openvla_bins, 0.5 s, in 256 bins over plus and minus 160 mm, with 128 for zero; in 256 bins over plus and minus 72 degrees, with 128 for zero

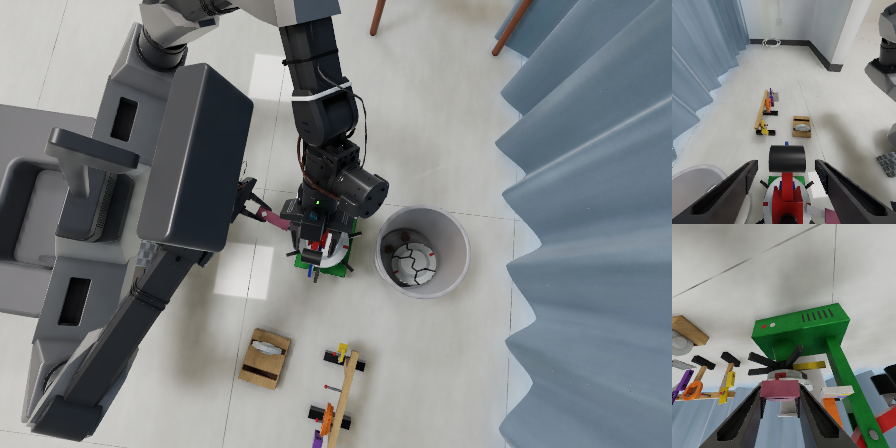R -180 -26 872, 68 45 58, 46 -88 14, 26. L -40 42 622, -14 74 65, -98 -21 3, 56. Camera 1080, 0 -16 -99

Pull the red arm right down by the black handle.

128 128 128 128 128 128 0 127 136 136 128 128 128 152
